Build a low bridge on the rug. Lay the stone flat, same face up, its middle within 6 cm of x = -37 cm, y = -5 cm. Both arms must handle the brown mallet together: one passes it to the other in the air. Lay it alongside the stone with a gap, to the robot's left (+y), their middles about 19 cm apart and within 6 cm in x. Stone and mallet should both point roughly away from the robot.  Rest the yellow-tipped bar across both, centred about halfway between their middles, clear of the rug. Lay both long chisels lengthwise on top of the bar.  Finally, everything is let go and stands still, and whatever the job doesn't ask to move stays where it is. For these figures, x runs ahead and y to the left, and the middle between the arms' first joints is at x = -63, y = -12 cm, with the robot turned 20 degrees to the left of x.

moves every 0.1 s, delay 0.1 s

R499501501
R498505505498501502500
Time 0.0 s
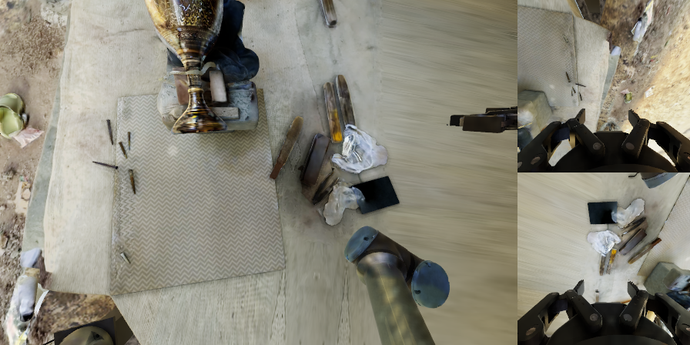C576 R624601301490589545402500479087 L360602241488588545403498477088

R494510511496503504500
R491517517494505506500
R486521522493506506500
R481528526491507507500
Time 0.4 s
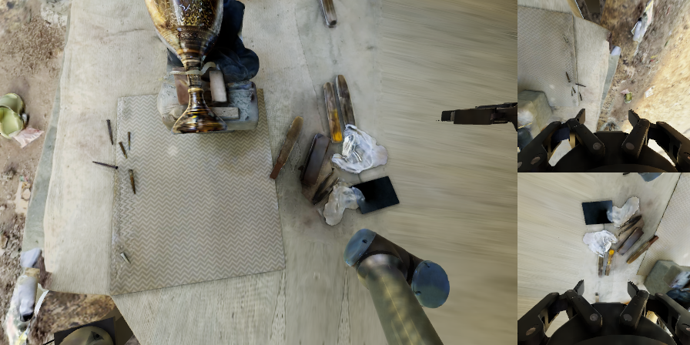C576 R622606306487590541402494483087 L360602241488588545403498477088

R474534528489509507500
R468540530487510506500
R461546530486511505500
R455551529486511504500
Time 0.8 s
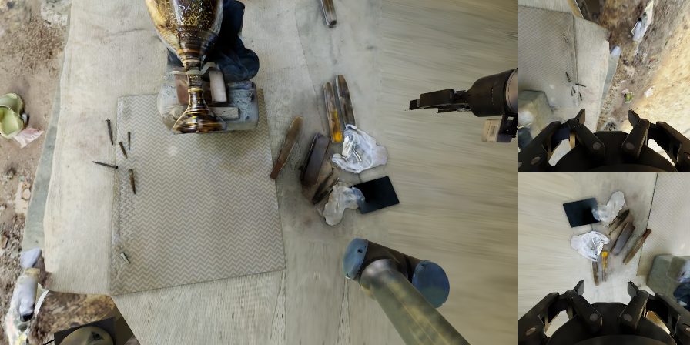C576 R612619316484594529401484496087 L360602241488588545403498477088

R448556526486512503500
R443560521486512501500
R440563516486512499500
R438565509487512497500
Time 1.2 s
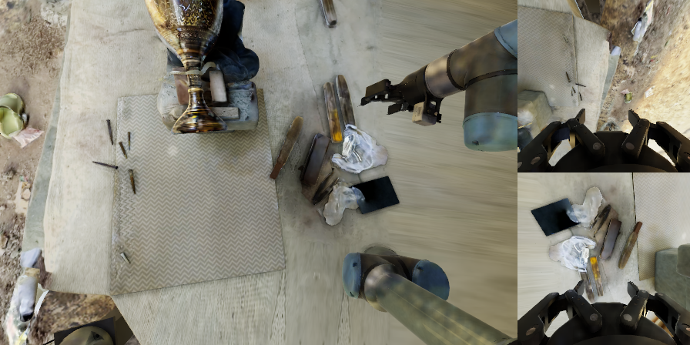C576 R593640324484598514403482514087 L360602241488588545403498477088

R438565503488512496500
R439563497490511495500
R443559493492510495500
R449555489493509495500
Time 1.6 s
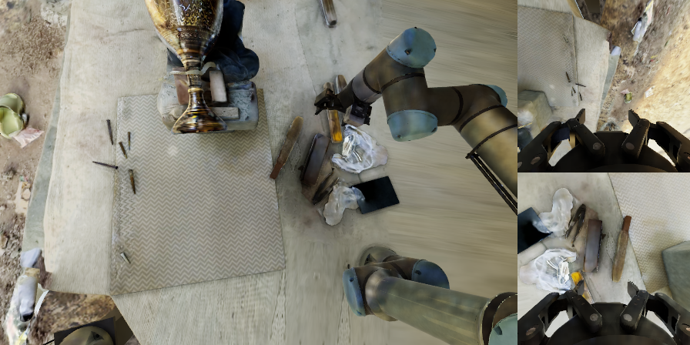C576 R571663325490600502405490530087 L360602241488588545403498477088

R457548487495508495500
R465540488496506495500
R474529490497504496500
R484519493498503497500
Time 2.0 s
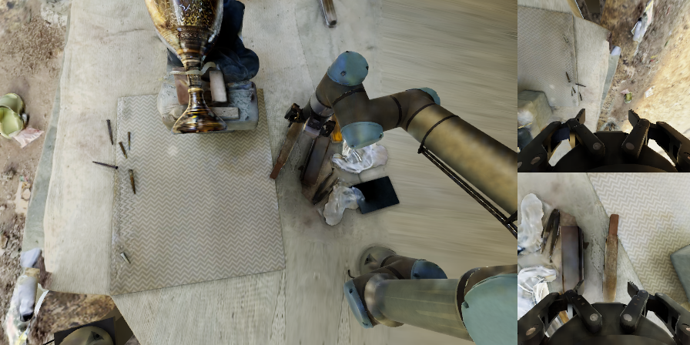C576 R556680320496600496408498539087 L360602241488588545403498477088

R493508497
R497502500
hold
hold
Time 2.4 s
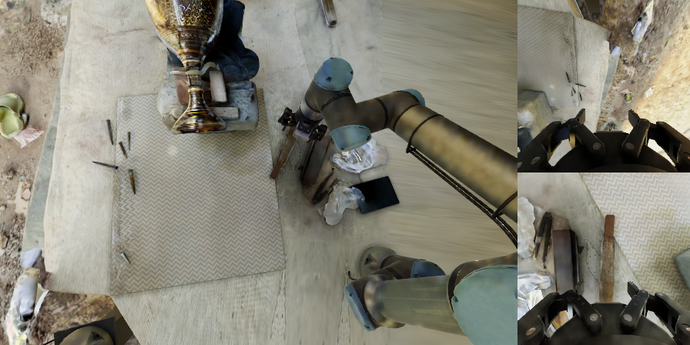C576 R553683319498600495409501541087 L360602241488588545403498477088

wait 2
R499506501500500500477
R499512501500500500477
R498516501500500500477
R499513499500500500491
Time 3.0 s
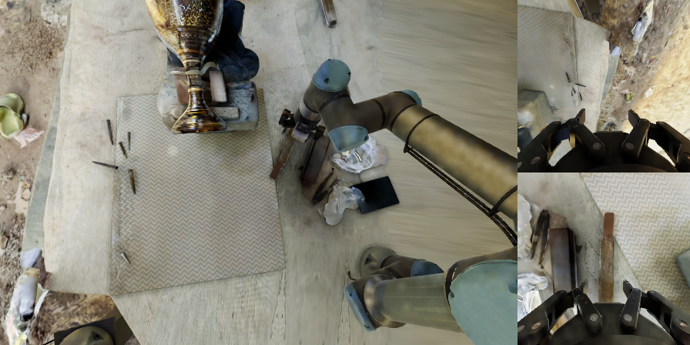C576 R553686320498600495409500541069 L360602241488588545403498477088

R499514499
R500515499
R500518499
R500513499
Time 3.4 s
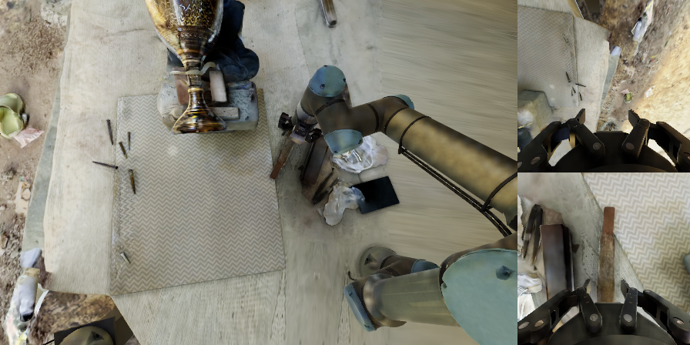C576 R552691320498600495409500541064 L360602241488588545403498477088

R500510499
R500508499
R500507499
R500506499
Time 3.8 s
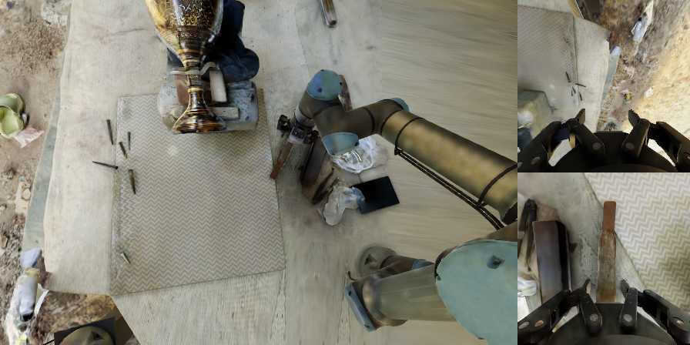C576 R552694320498600495409500541064 L360602241488588545403498477088

R500503499500500500460
R501502499500500500460
R501501499500500500460
R500501500500500500460
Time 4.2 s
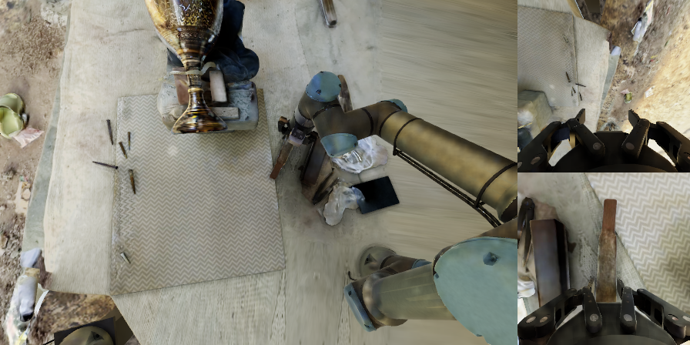C576 R552695320498600495409500541045 L360602241488588545403498477088

R500500500500500500460
R500500500500500500460
R500500500500500500460
hold
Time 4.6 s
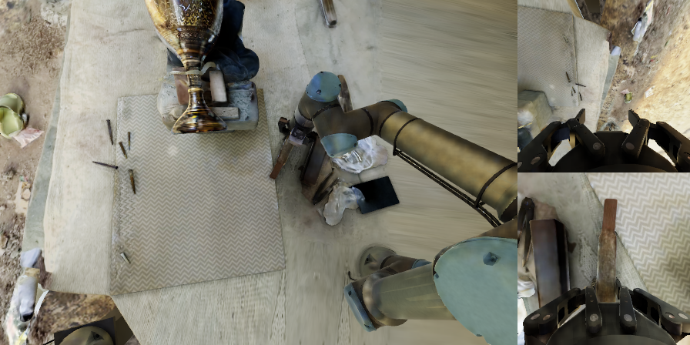C576 R552695320498600495409500541040 L360602241488588545403498477088

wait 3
R500494500
R500488500
R500483500
R500482500
R500486500
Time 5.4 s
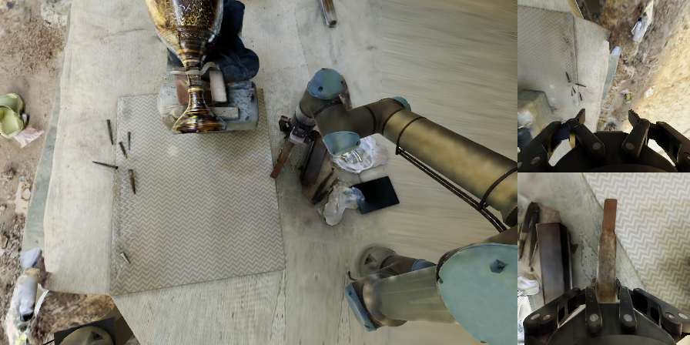C576 R552692319498600495409501541040 L360602241488588545403498477088

R500486501
R500485501
R500481501
R500481500
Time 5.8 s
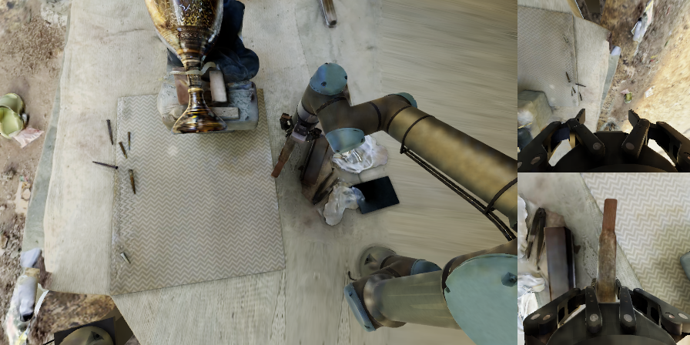C576 R552687319498600495409501541040 L360602241488588545403498477088

R500487501
R500493501
R500498501
hold
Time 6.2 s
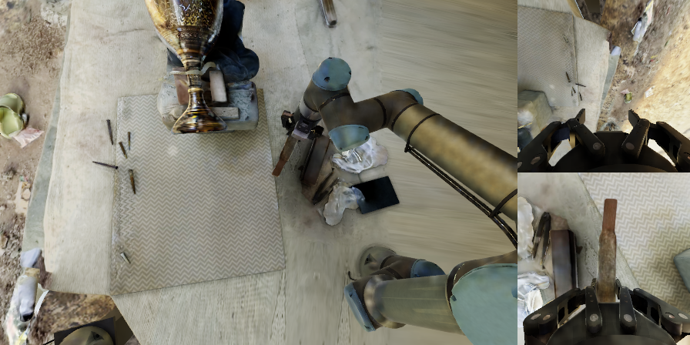C576 R552683319498600495409500541040 L360602241488588545403498477088

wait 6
L502501503
L510504511
L522509524499502500500
L536515536498503499500
L550520544498504499500
L565524549498504500500
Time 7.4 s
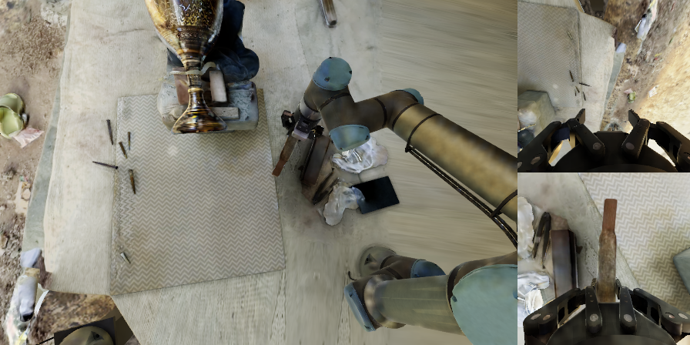C576 R552683319498600495409500541040 L369606250490589544402499480088

L581529550498505501500
L596535548498505501500
L611539541500506500500
L623543530500506501500
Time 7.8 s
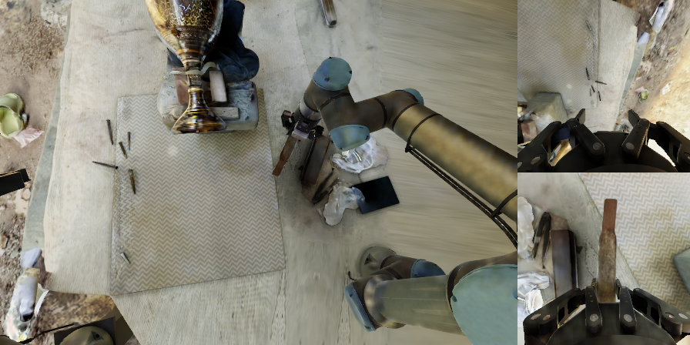C576 R552683319498600495409500541040 L399617268492590543401498486088

L632545516501507501500
L637547501502507502500
L638547485504508501500
L635549469504508500500
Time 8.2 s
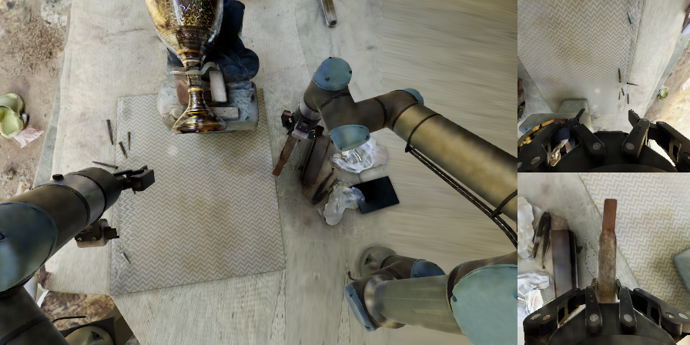C576 R552683319498600495409500541040 L447633273494589545400497494088

L628549456504508499500
L616547446505507499500
L603544440505507499500
L588540437505507499500
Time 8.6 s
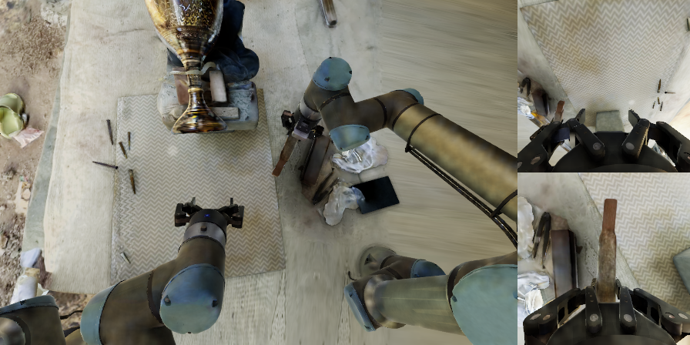C576 R552683319498600495409500541040 L492650257500586551400498504088

L572535440504506498500
L556528447504505498500
L540521459503504498500
L523513474502503499500
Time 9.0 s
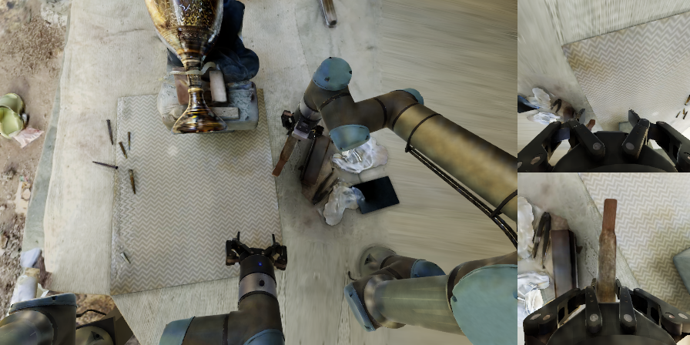C576 R552683319498600495409500541040 L518662237506583555401500511088

L509506488
L502502497
hold
hold
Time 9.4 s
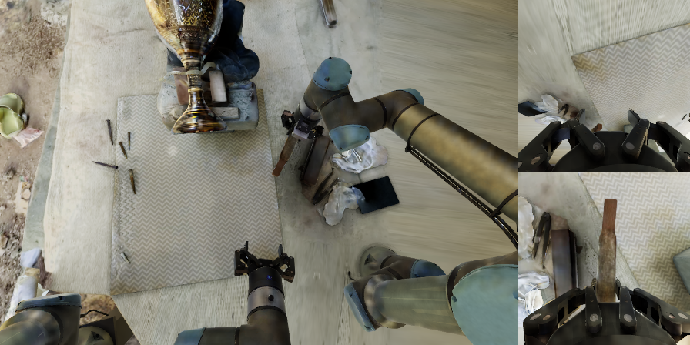C576 R552683319498600495409500541040 L522664232507583556401500513088

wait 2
R493498492500498500490
R477494469501495500490
R456490437501491499490
R444488407502488499490
R444487389502486499490
R454488381502485499490
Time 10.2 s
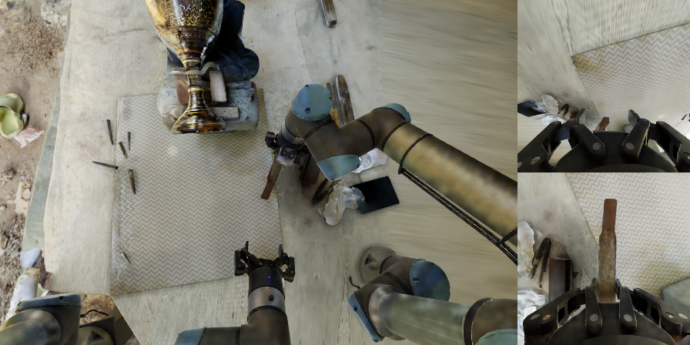C576 R537679296499600497405500530040 L522664232507583556401500513088

R466490387502486499490
R480493406501488499490
R491496438501493500490
R498499472500497500490
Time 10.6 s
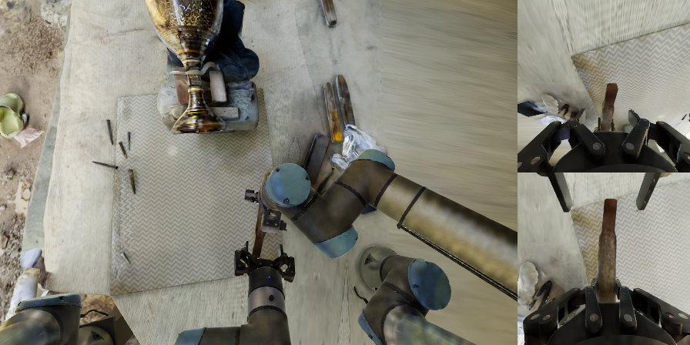C576 R525675259500600500401500514040 L522664232507583556401500513088

R501501492
R501502499
R501502499
R501502499
hold
R501502499
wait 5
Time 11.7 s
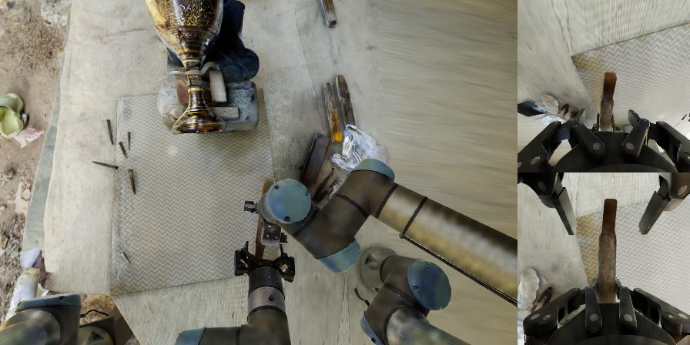C576 R525675254500600500401500513040 L522664232507583556401500513088

L500505504500500500481
L501510507500500500481
L501514510500499500481
L500510507500499500495
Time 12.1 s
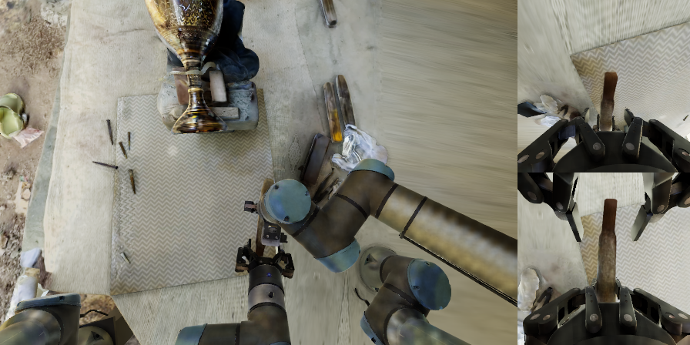C576 R525675254500600500401500513040 L522667233507583556401500513071

L500510507
L500511508
L501514510
L500510508
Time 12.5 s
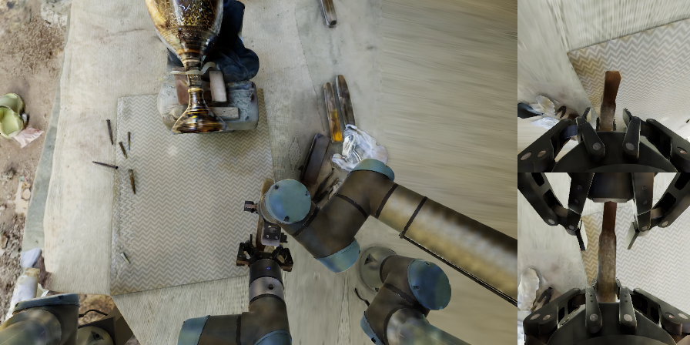C576 R525675254500600500401500513040 L523671236507583556401500512069

L500507506
L499506505
L500506504
L500505503
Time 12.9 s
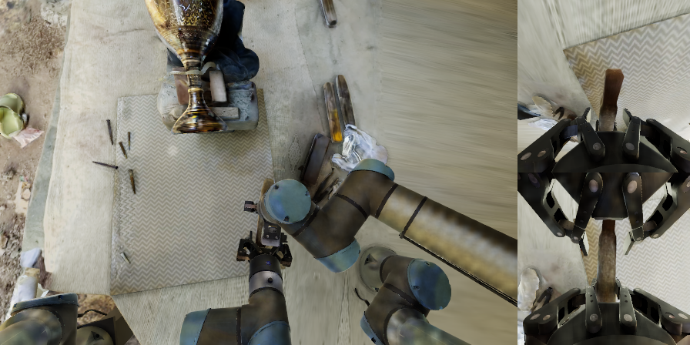C576 R525675254500600500401500513040 L523673238507583556401500512069

L500502502499500500460
L499501502499500500460
L499500501500500500460
L500499501500500500460
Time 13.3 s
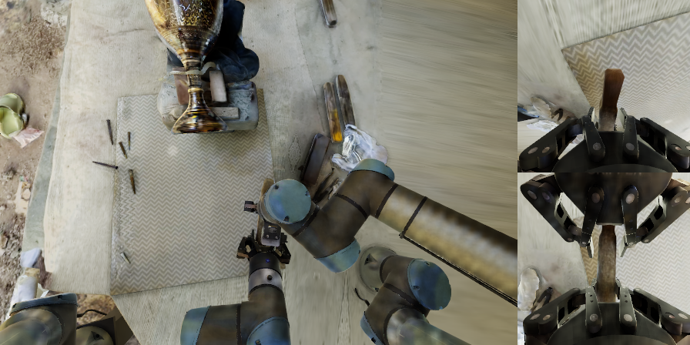C576 R525675254500600500401500513040 L523675238507583555401500512047

L500499501500500500460
L501499500500500500464
L501499500500500500465
L501499500500500500465
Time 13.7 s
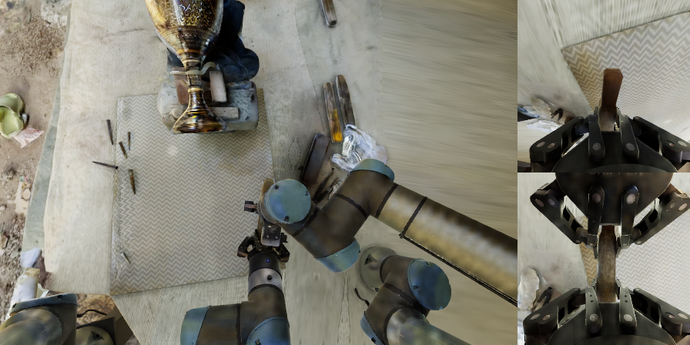C576 R525675254500600500401500513040 L523675238507583555401500512036

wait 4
R500499500500500500520
R499499500500500500520
R499499500500500500520
R499499500500500500516
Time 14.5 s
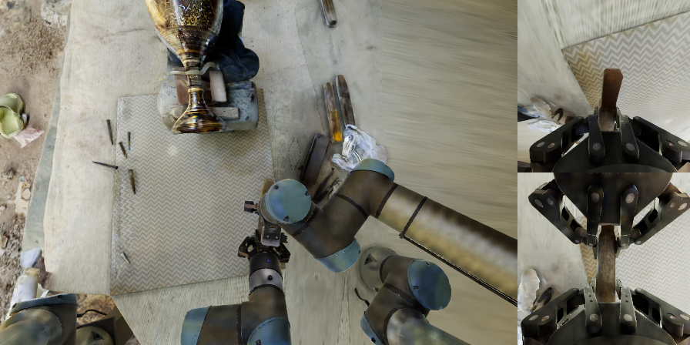C576 R525675254500600500401500513050 L523675238507583555401500512036

hold
hold
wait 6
R500496500500500500509
R500491500500500500509
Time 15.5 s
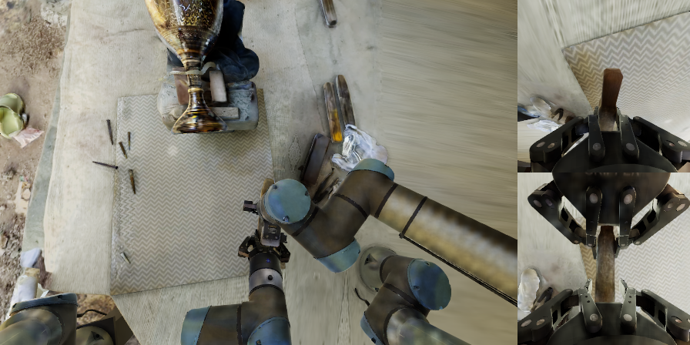C576 R525675254500600499401500513060 L523674238507583555401500512036

R500488500501500500509
R500488501
R500489501
R500490501
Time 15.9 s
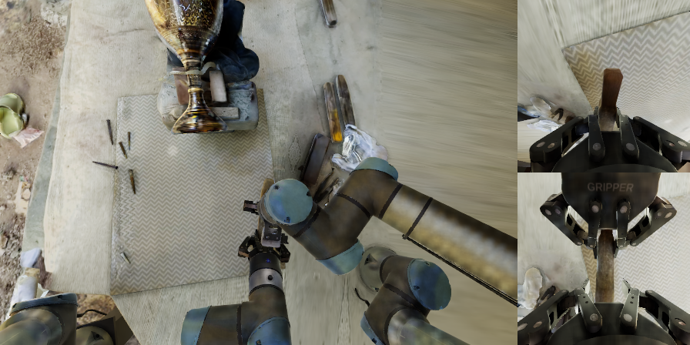C576 R525672254501600500401501513069 L523674238507583555401500512036

R500491500
R500493500500500500509
R500493500500500500509
R500493500500500501509
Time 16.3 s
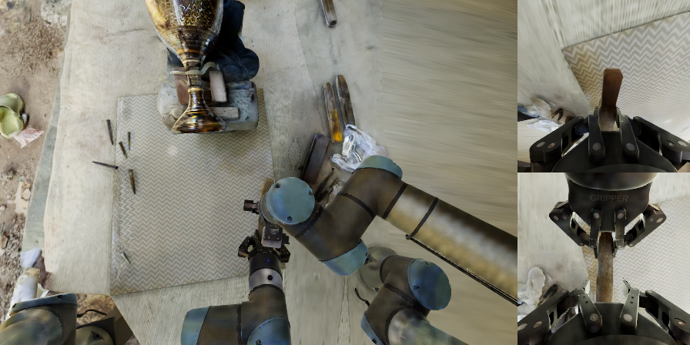C576 R525669254501600500401501513073 L523674238507583555401500512036

R500493500
R500494501
R501495501
R500495501
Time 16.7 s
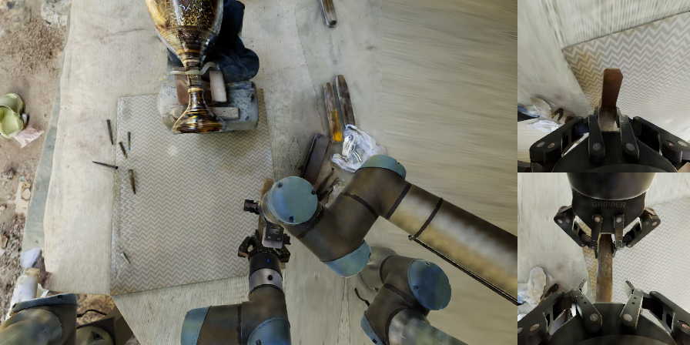C576 R525667254500600500401500513078 L523674238507583555401500512036

R500495500
R500496500
R500496500
R500496501
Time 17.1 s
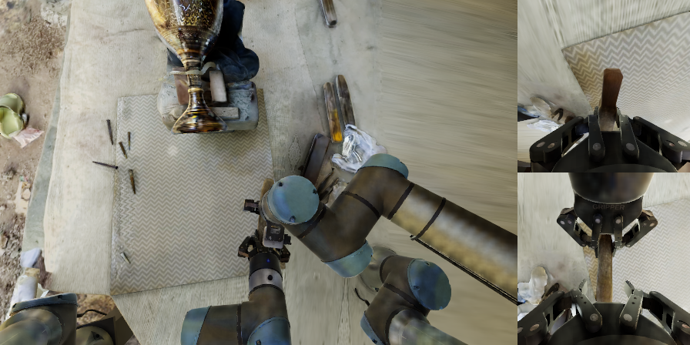C576 R525666254500600500401500513078 L523674238507583555401500512036

R500496501
R500496500
R500496500
R500496500
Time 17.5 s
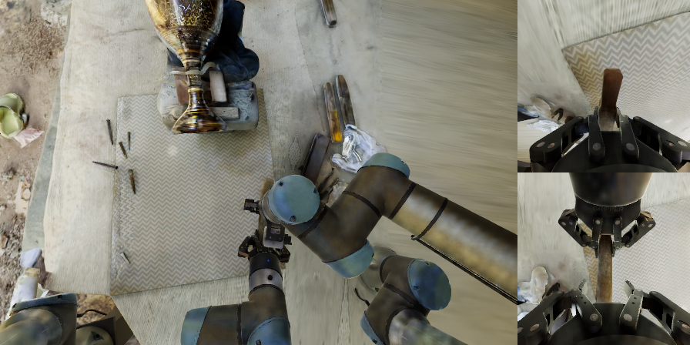C576 R525665254500600500401500513078 L523674238507583555401500512036

R500496500
R500496500
R500495500
R500496500
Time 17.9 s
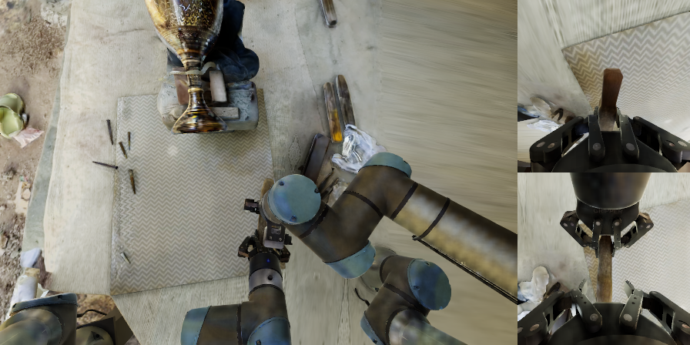C576 R525664254500600500401500513078 L523674238507583555401500512036

R500498500
R500499500
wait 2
L492500501
L472501503
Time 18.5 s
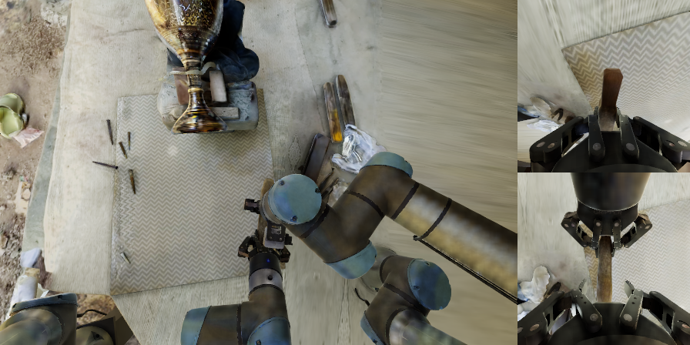C576 R525664254500600500401500513078 L523674238507583555401500512036

L444503505
L419507505
L402511503
L393516500
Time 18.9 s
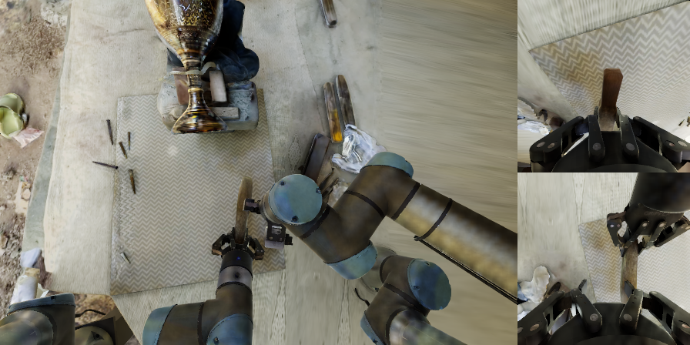C576 R525663254500600500401500513078 L501676240507583556401500512036

L393520496
L403521494
L423520493
L450514495
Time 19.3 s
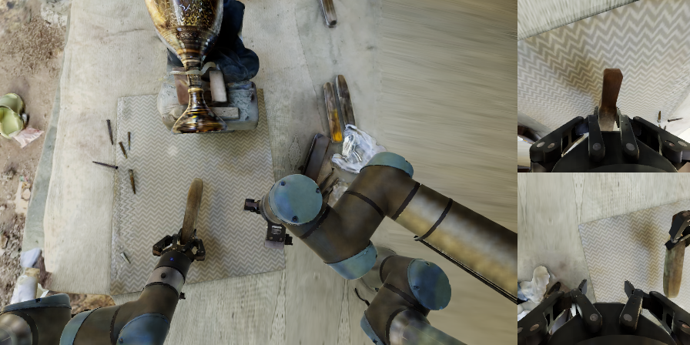C576 R525663254500600500401500513078 L464683239507583556401500512036

L479507497
L495501499
hold
hold
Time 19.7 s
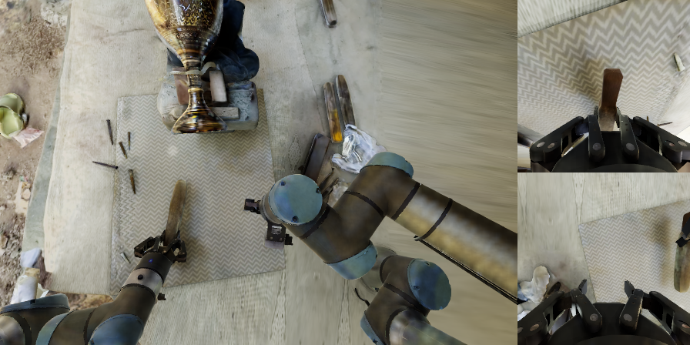C576 R525663254500600500401500513078 L455685238507583556401500512036

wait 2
L501506500
L501512500
L500517500
L499514500
L499511500
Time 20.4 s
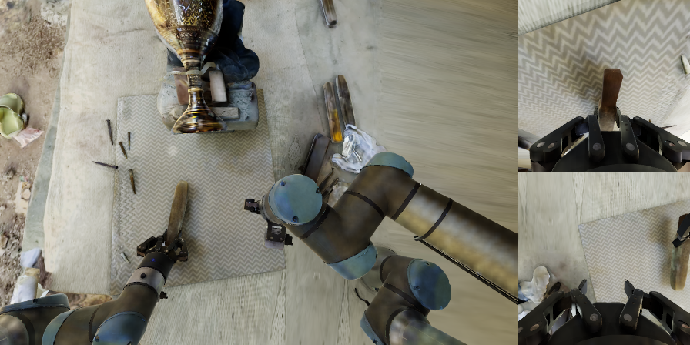C576 R525663254500600500401500513078 L455689238507583556401500512036

L499509500
L499508500
L499506500
L499504500500500500521
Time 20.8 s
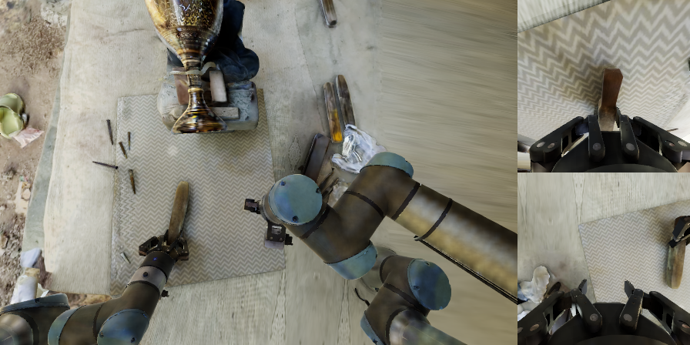C576 R525663254500600500401500513078 L455692238507583556401500512036

L499502500500500500521
L499501500500500500521
L499500500500500500516
hold
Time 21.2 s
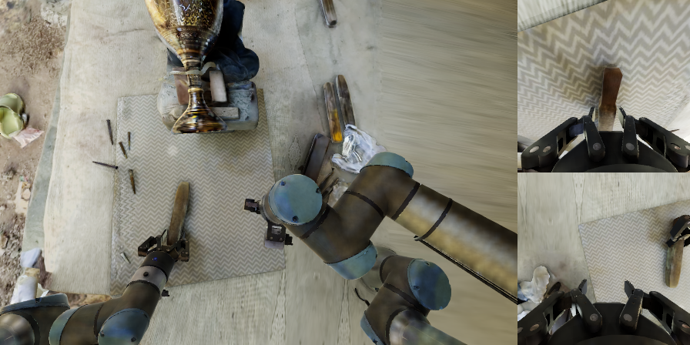C576 R525663254500600500401500513078 L455693238507583556401500512054

hold
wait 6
L500494500
L500488500
L500483500
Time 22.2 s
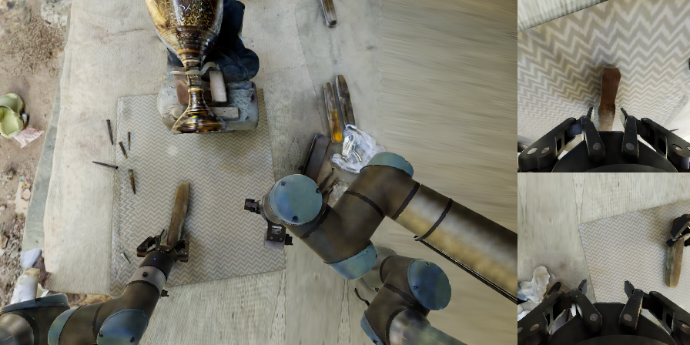C576 R525663254500600500401500513078 L455692238507583556401500512056

L501483500
L501488500
L501488500
L501487500
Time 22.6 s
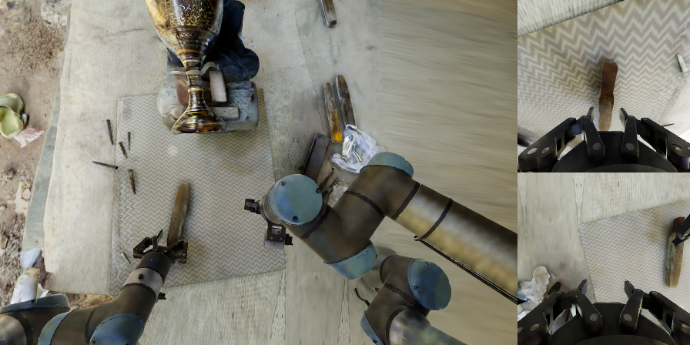C576 R525663254500600500401500513078 L455687238507583556401500512056

L501482500
L501483500
L501488500
L501494500
